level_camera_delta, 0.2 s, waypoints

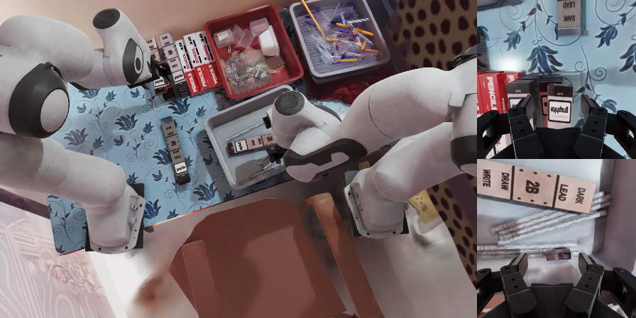R 151 1126 380, 11 99 -6, 92 -8 39, 64. L -268 1084 613, 16 99 3, -95 16 -28, 58. Camera 1201, -1 95 31, 100 1 0

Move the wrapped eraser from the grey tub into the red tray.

R506500499501500501499 L500500500500500500501
